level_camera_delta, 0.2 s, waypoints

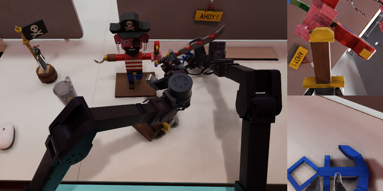R 213 669 644, -42 57 71, 86 -1 52, 15. L 98 463 459, -3 0 100, -56 -83 -2, 21. Camera 690, -1 84 54, 100 1 0

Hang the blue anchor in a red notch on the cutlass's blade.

R500507499498500500499 L500500500500500500479
